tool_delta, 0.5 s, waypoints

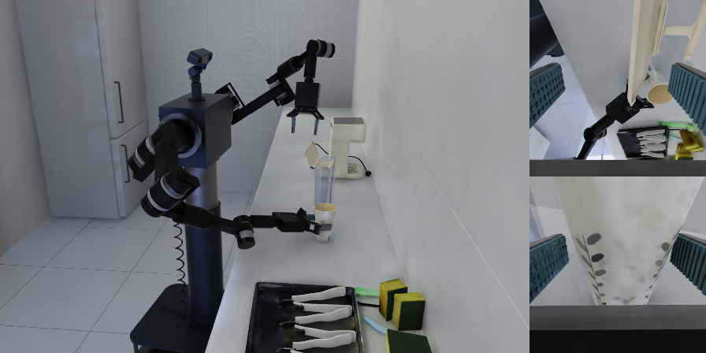R 226 783 1638, 88 21 42, 43 0 -90, 82. L 159 503 1880, -9 96 -25, 96 1 -28, 83. Base. Camera 852, 0 34 94, 100 0 0

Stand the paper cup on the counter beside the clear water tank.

R495500470500500500502 L500500500500501499502 B500500500
